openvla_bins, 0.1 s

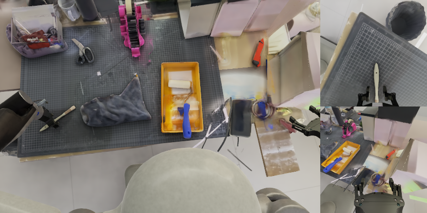R 455 28 815, -37 -57 73, 89 -44 11, 69. L -442 53 1059, 5 23 97, -62 -76 21, 38. Camera 1066, 0 -26 -97

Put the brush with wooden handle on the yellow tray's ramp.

128 128 128 128 128 128 255 128 128 129 128 128 128 140
